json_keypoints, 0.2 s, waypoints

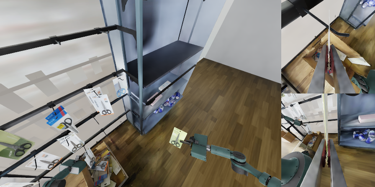R 516 -288 667, 41 78 -46, 82 -54 -20, 2. L 452 483 424, 60 -13 -79, -12 -99 7, 2. Base. Camera 303 0 1383, 68 0 -73, 0 -100 0
{"right": {"points": [466.8, -381.7, 722.4, 507.3, -281.6, 669.0, 525.1, -293.5, 664.7]}, "left": {"points": [380.4, 498.3, 519.0, 451.0, 471.9, 425.0, 453.6, 493.5, 423.3]}, "base": [0.0, 0.0, 0.000]}

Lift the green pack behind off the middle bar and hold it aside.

{"right": {"points": [466.9, -381.6, 722.4, 508.0, -281.9, 668.8, 524.3, -292.8, 664.8]}, "left": {"points": [382.5, 505.6, 512.4, 457.4, 479.7, 421.8, 460.4, 499.5, 420.7]}, "base": [0.1, 0.1, -0.001]}
